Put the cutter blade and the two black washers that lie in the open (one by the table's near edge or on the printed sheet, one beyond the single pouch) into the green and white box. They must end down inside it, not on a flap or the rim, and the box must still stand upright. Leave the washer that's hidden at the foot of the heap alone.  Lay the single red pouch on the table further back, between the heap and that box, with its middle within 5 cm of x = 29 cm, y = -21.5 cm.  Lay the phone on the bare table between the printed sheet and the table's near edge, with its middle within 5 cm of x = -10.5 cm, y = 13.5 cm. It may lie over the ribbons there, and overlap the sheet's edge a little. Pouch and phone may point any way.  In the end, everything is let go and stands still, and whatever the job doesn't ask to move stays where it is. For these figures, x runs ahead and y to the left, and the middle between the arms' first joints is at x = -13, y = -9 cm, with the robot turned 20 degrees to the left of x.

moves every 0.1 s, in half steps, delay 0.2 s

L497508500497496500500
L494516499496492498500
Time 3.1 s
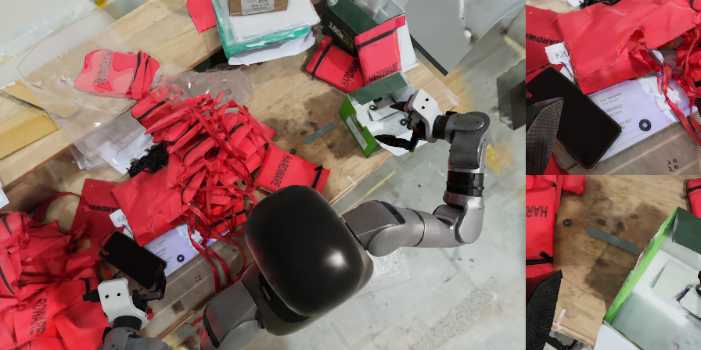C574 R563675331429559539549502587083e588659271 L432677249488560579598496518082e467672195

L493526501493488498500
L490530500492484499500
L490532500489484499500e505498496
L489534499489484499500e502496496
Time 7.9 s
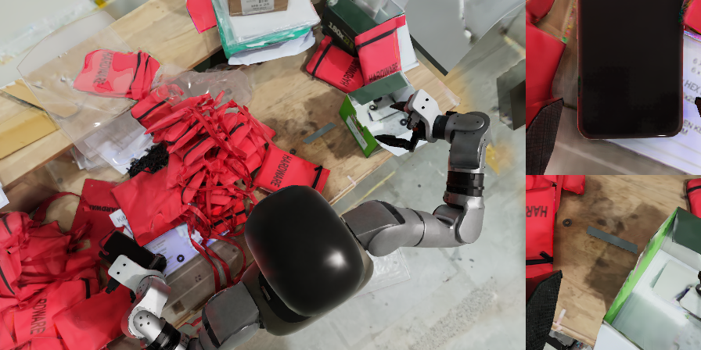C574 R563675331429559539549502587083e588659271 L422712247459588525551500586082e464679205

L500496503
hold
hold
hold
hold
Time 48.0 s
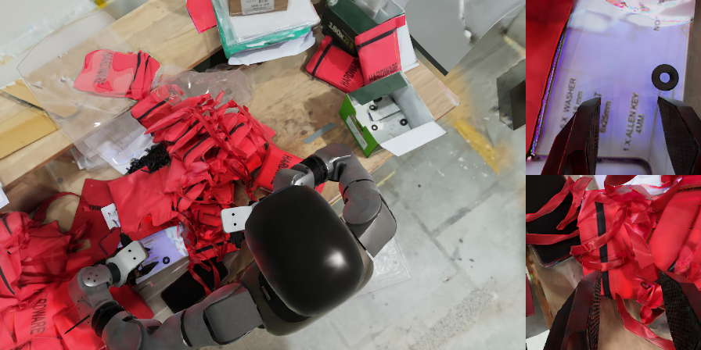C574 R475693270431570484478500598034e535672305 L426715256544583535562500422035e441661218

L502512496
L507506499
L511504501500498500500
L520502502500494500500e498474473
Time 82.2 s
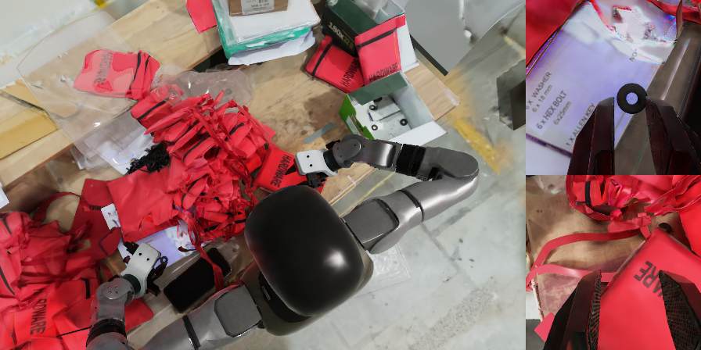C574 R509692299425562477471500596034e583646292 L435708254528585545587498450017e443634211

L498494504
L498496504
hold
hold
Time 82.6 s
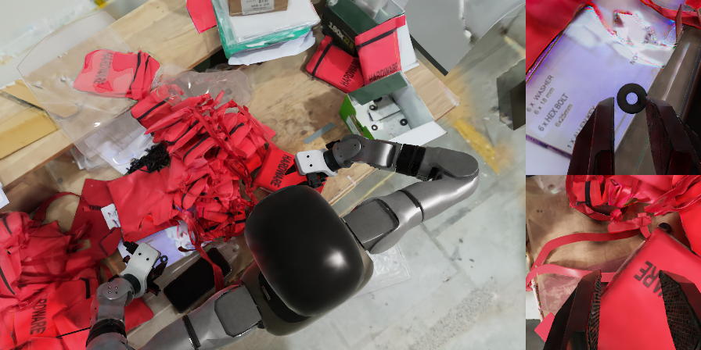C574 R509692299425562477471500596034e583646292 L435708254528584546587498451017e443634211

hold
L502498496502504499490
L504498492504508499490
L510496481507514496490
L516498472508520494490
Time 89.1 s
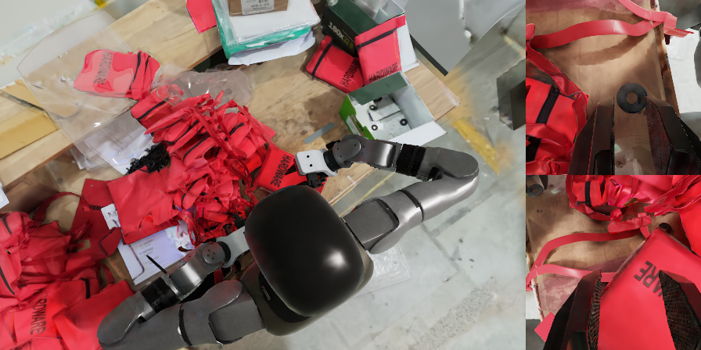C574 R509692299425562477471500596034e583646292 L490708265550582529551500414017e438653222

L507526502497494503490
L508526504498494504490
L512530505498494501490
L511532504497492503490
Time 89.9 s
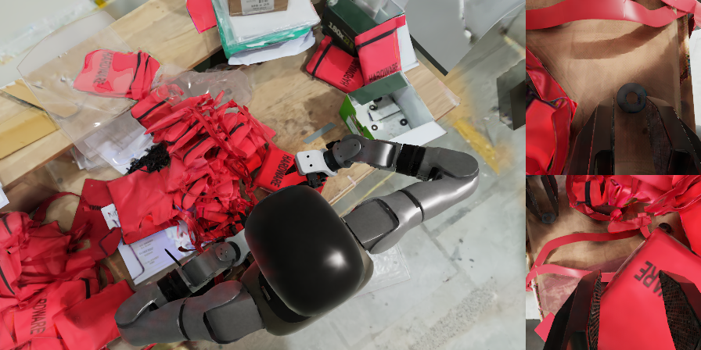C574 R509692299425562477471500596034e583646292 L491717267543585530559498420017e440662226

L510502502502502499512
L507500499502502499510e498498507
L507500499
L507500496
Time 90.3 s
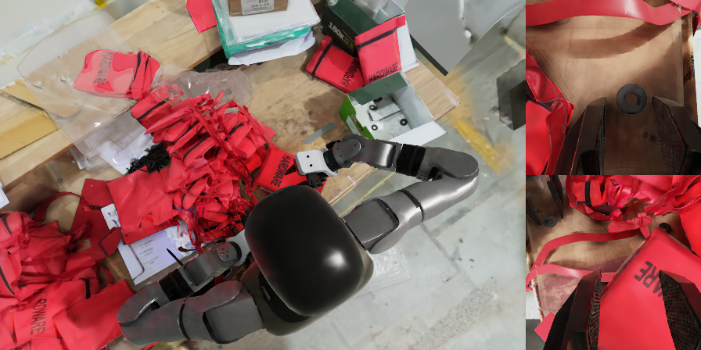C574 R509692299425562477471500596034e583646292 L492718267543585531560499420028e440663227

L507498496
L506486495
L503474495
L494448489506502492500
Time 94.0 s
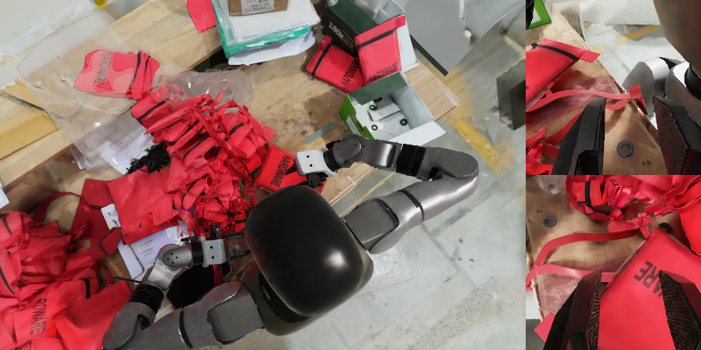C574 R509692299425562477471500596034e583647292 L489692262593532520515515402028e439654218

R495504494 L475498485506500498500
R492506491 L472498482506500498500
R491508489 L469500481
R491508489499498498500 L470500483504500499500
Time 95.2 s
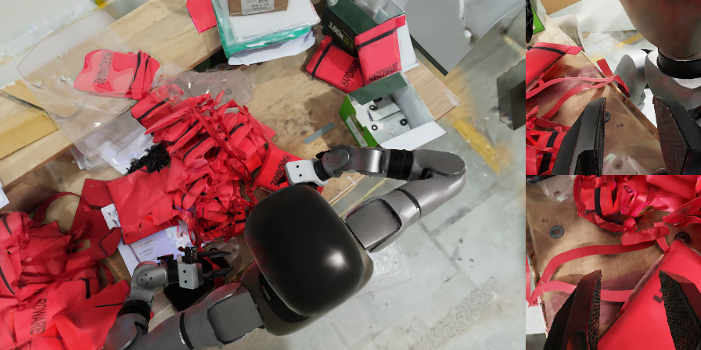C574 R504696293426563475471504596034e580653294 L477693251594529519513523404028e440653215

R489514478498498494500 L472508484501494507500
R486516473498498494500 L466510481499492508500
R489518470496498493500 L466510481500494510500
R489520470495498494500e483518511 L466510481500492510500
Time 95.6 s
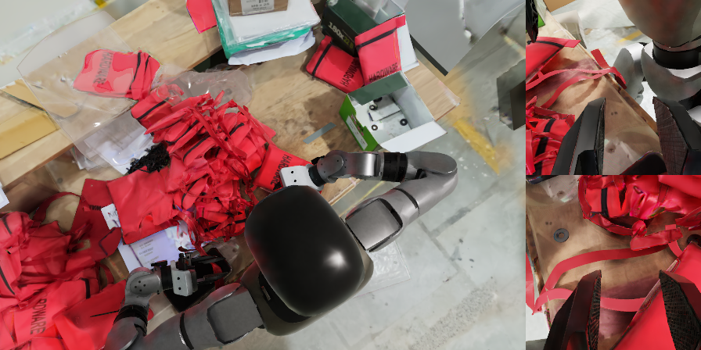C574 R502698290428564475471505596034e578657295 L474694249593531521513525404028e441653214

R489518470495498494500 L465512479500492510500
R490518469496498493500 L464512481499492511500
R492518465495496491500 L462512482499492511500
R492516465497494490500 L465512482499490511500e507504486
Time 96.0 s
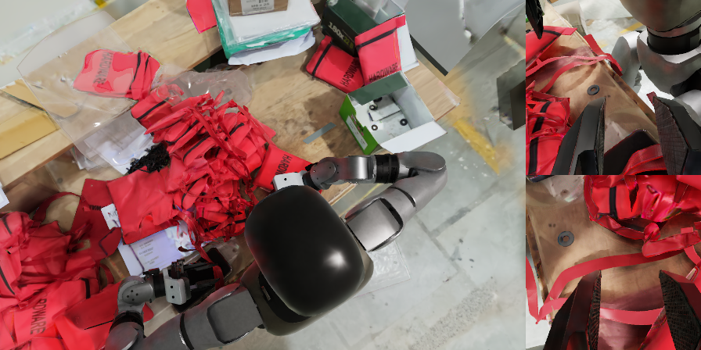C574 R500701286430566474471507596034e575661297 L469696246591535524515526405028e441653213

R492516465497494490500 L465514482500490513500e507506486
R495516465497494490500 L461512488501490514500
R497516468496496493500 L462510492501492514500
R497514471499494493500 L464510491500488513495
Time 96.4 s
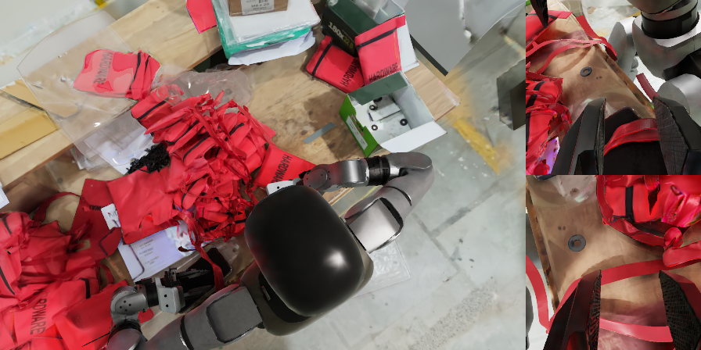C574 R498704282434570472470509595034e571665298 L465698242588540527516527405028e442654211

R494512471504490492500 L464512488499488514495
R495512468505488491500e466512518 L460514489498486517500
R497514468505488491500e464512516 L458514490498486517500
R501516466504488489500 L458514490498486517500
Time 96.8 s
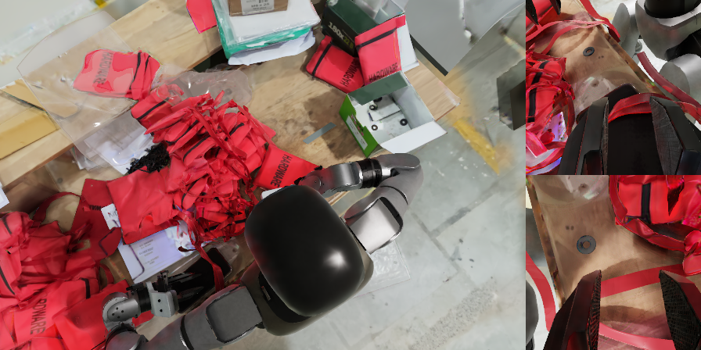C574 R496706279438573472467508594034e566669299 L460699241583546531519529406024e442655211

R499510470502490493500 L467510491499488514500
R497512471506488492500 L465510495497488515500
R494514471509484492500 L462512498496486517500
R491516466512482493500 L458512499494484518500
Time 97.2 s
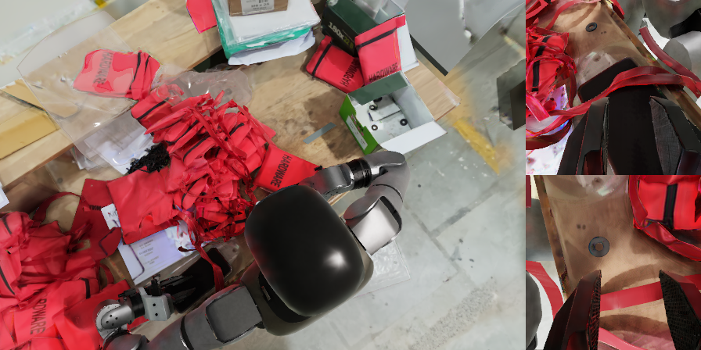C574 R495708275442577472464507593034e560672301 L455701240578551536523530407024e442655211

R493522469512482490500 L458514499494482518500
R497518477509486492500e461504509 L466510497494486515500
R499516483508488494500e467496514 L466510499493486514500
R498514481506490495500 L464510501490484513500
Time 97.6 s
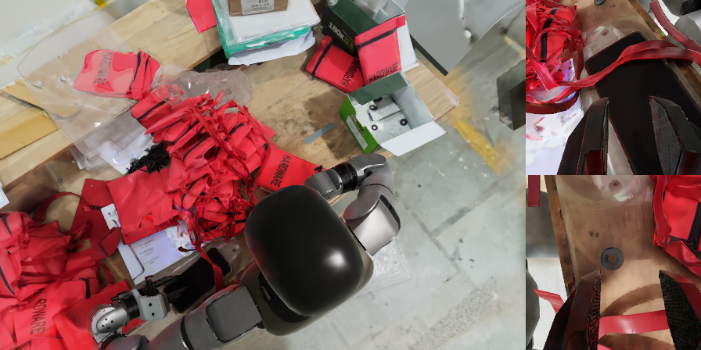C574 R493711270447580472455502589034e553675301 L449703241570558541528531409024e442655211

R493510475505490496500 L457510504490482516500
R496508483505492496500 L464506501491486515500
R501506492503494497500e485490513 L463506502490484513495
R502502496e493484516 L461504506490482513495
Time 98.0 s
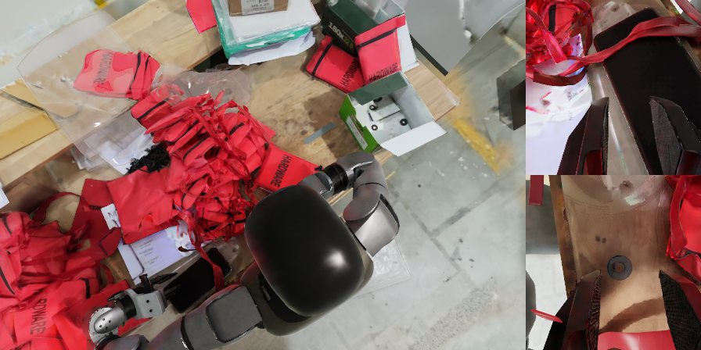C574 R492712268450582472451500587034e548675303 L445705242564563544533530410024e442655211

R501498492 L456506510490480513500
R501498489 L455506508489480515500e502490493
R499498493 L464504506492484512500e504494492
R499500496 L462500510492482512500
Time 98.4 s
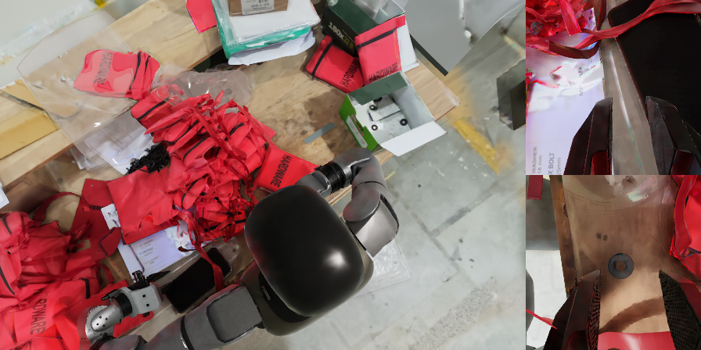C574 R492713268451583473451500587034e547674304 L441706244556568547539527412020e442653211

Re493488511 L457498517493482511500
Re495488512 L457500514490480510500
L457502514492478509500
L462502510492480509500
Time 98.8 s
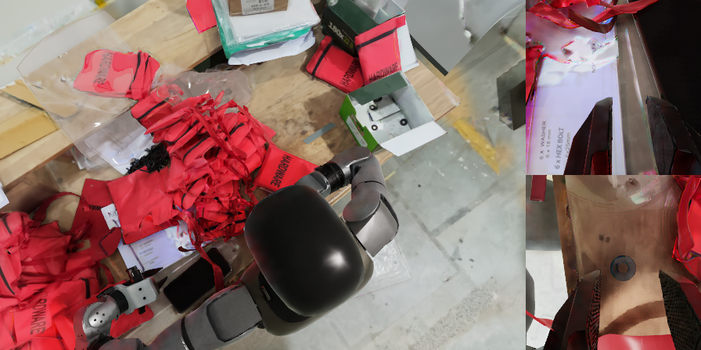C574 R492713268451583472449499586034e546673304 L436706247549572549546526415020e442652210

L459500513492480509500
L458498511491480508500
L456498513491478508500
L456498513491478508500
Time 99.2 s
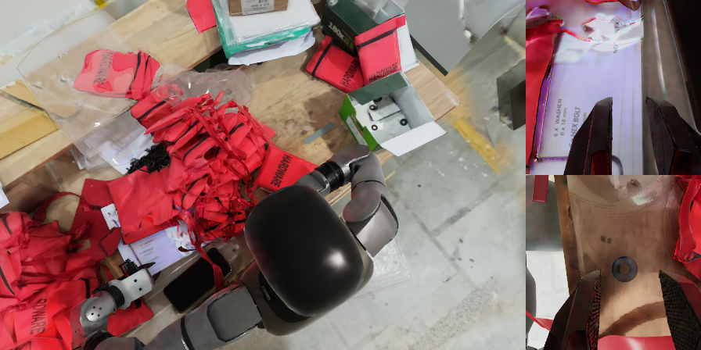C574 R492713267451583472450500586034e546672305 L431707250542576550553524419020e441651211

L460496512492480506500
L459498510491478505495
L458498509491476505495
L455496511491474505500
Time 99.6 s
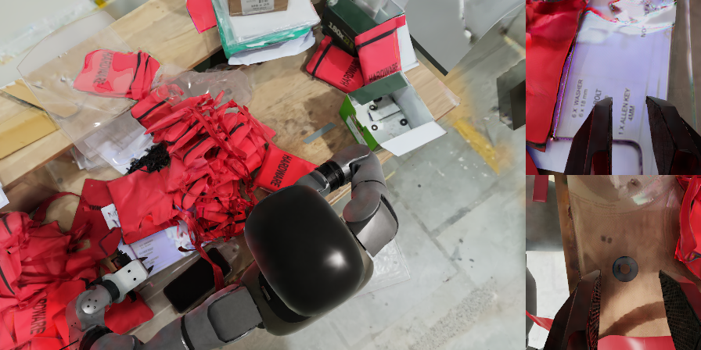C574 R492713267451583472450500586034e546672305 L426707253536578551561521424018e441650212

L456496513491474505500
Re496490508 L464494509494480505500
Re496490508 L464494506494478505500
L459494507494474505500
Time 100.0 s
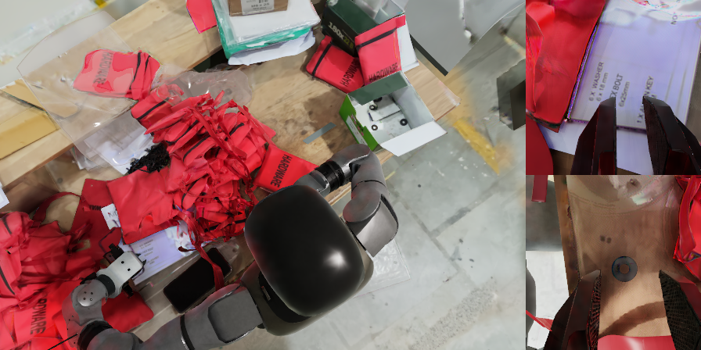C574 R492713268451583472450499586034e546672305 L422708255530581550569518430015e440649213

L455494511493468504500
L459494510495472504500
L461492509494470502500
L456492510494468502500
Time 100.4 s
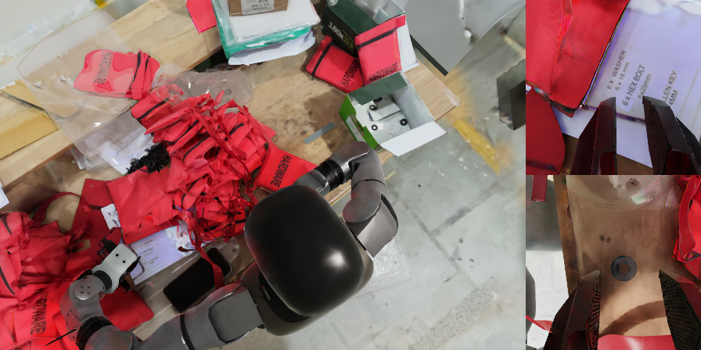C574 R492713267451583472450500586034e546671306 L417708258523583550578516439015e440648214

L456492510494466502500
L455494508493460501495
L458496509493456498495
L463492505496466501500
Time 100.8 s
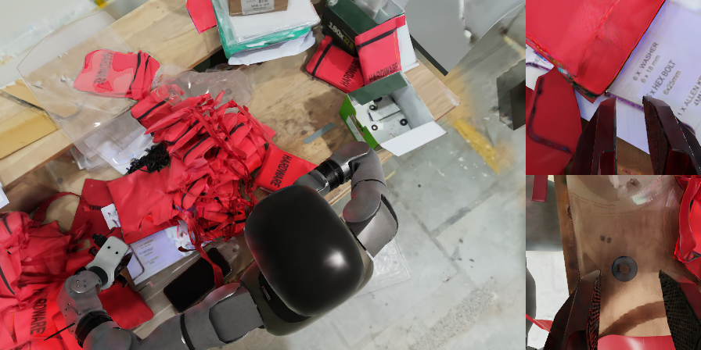C574 R492713267451583472450500586034e546671306 L413709260515585550587513452013e440648215

L464494501496464501500
L462492500496458501500
L460492502496450498500
L460492499496448498500
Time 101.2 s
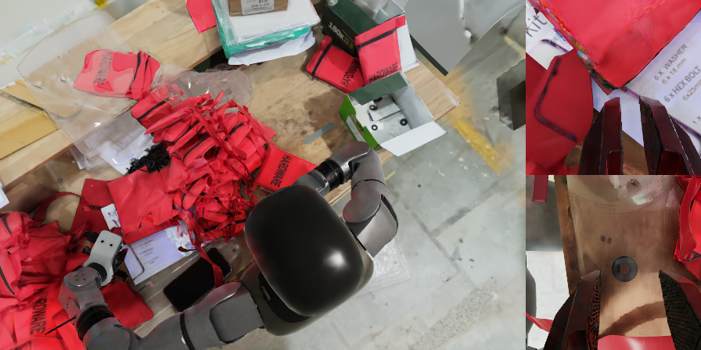C574 R492713267451583472450500586034e546671306 L408709261506587549595510471010e439647215

L465492495497448497500
Re496490508 L467490494497448497500
Re496490508 L471490493499448498500
L472492492500448497500e502502493
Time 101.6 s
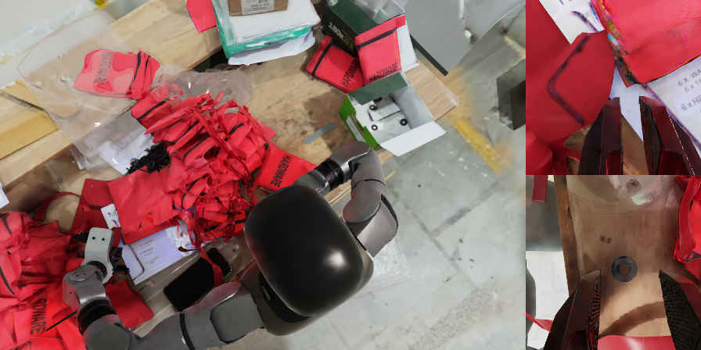C574 R492713268451583472450499586034e546671306 L405710261495589546600506498010e439646215

L476492489502448499500e504502492
L475490492502448499500
L479486494504452499495
L483490488504456499495
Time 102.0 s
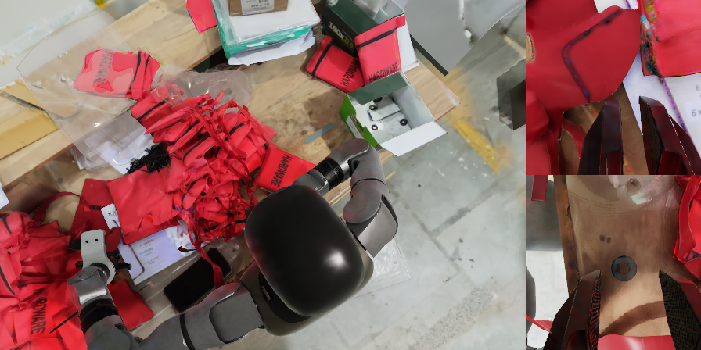C574 R492713267451583472450500586034e545670307 L402711259485590541596504527010e440647215

L487490490504466499500
L486486493504470502505
L485488491503472503505
L487490490501472502505
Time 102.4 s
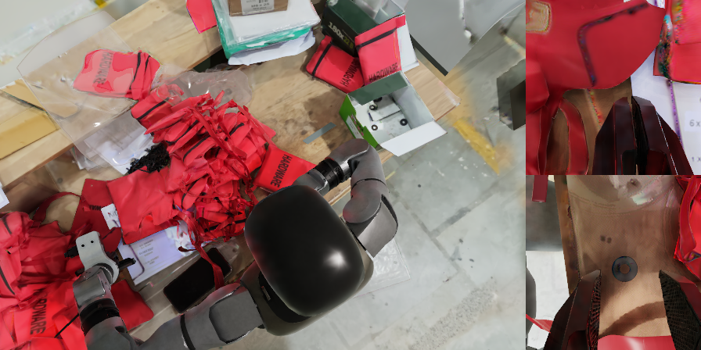C574 R492713267451583472450500586034e545670307 L402712257478590538588502547001e440646214

L486488493503474500505
L488488495503482500505
L488488492503484503505
L485488491503482503505
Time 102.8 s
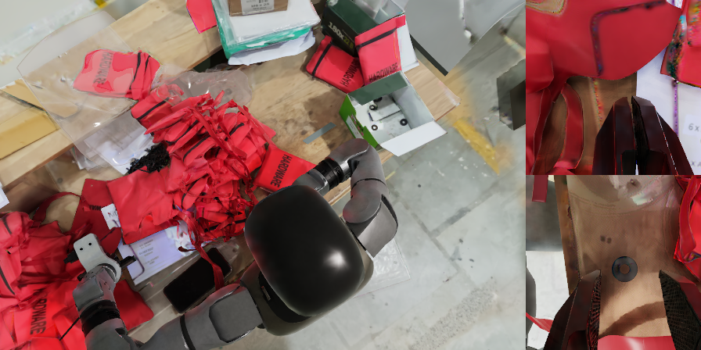C574 R492713267451583472450500586034e545670307 L402712256475590535582500558001e440646213

L486488493503478503505
L486488496505478503505
L489490493504478502505
Re497490505 L486486496504486505505
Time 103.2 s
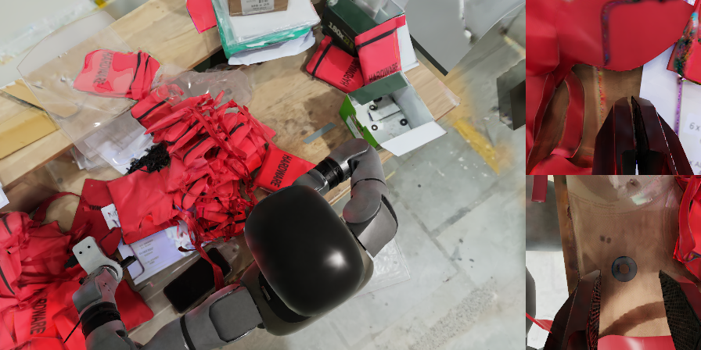C574 R492713267451583472450500586034e545669307 L402713254472591532576500566001e441645212

Re495490507 L486486499504486505505e504508492
L485488494504484505505e504512489
L485486497504482505500
L483480501504488505500
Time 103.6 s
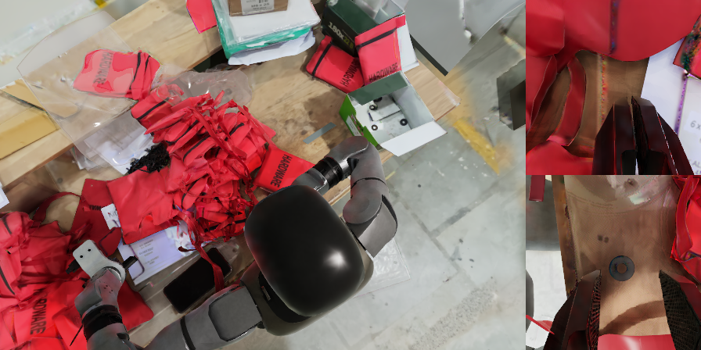C574 R492713268451583472450499586034e545669308 L403714253470591530570499572001e441646211

L488486505503494503500
L490490500
L489490499
L489490499
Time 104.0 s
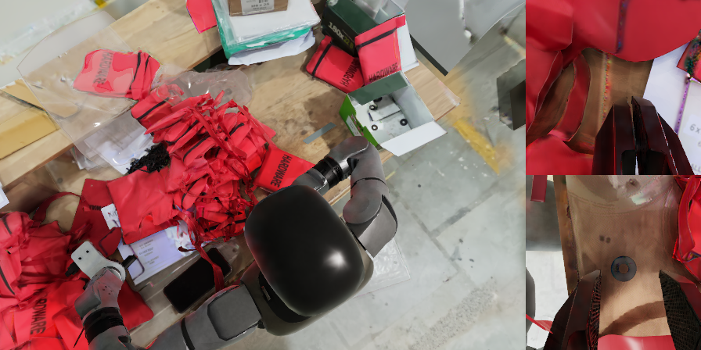C574 R492713267451583472450500586034e545669308 L402712253468590529567499574001e441647210

L489492499
L493494498
L496496498
hold
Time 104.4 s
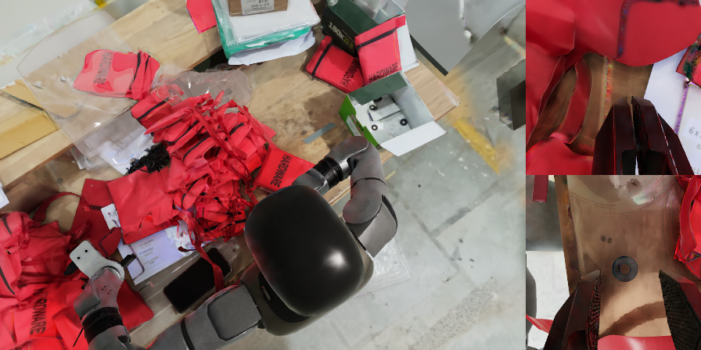C574 R492713267451583472450500586034e545669308 L401712253467590529566500575001e441647210

hold
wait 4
R500508497
R499516496
R496522495
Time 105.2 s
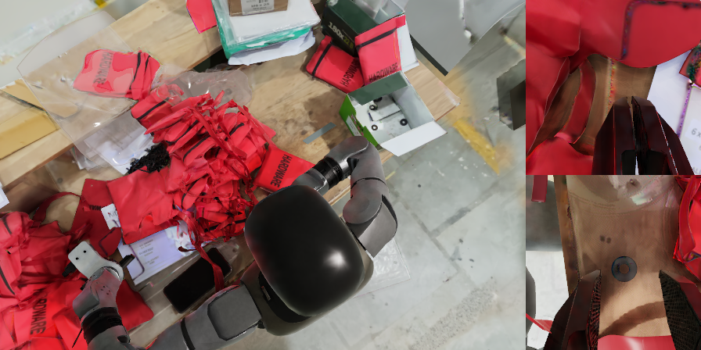C574 R492713267451583472450500586034e545669308 L401711253467590529566500575001e441647210

R495522494
R496520495
R499518496
R499512496
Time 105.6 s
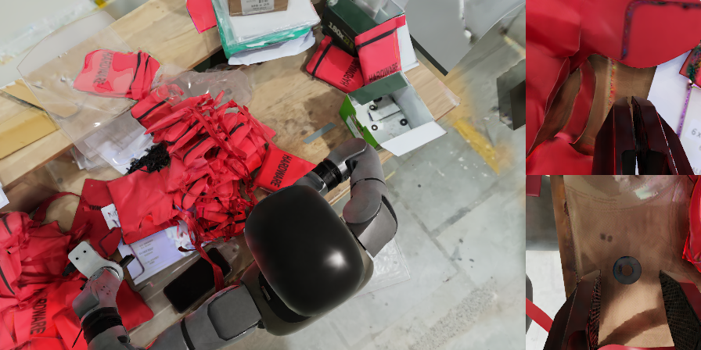C574 R492717267452583472450500587034e545670307 L401711253467590529566500575001e441647210

R499508496
R497504497500500500466
R500504497500500500466
R503504500500500500480
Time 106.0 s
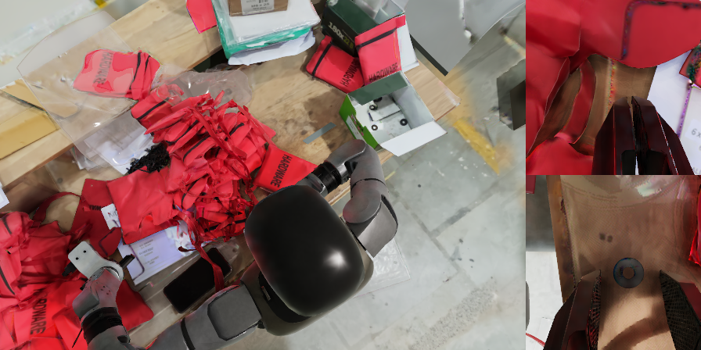C574 R491718266451583471450500586020e545670307 L401711253467590529566500575001e441647210

R503504500502500499483
R503504500502500499483
R503504500502500499483
R504492502
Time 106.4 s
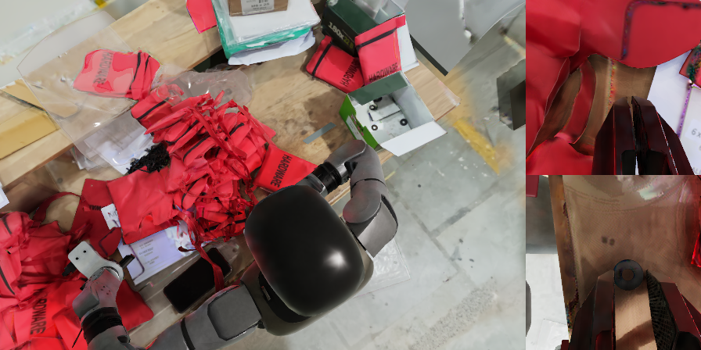C574 R491718266451582472450500586017e545671307 L401711253467590529566500575001e441647210

R504480502
R503452500
R499428496
R499444493
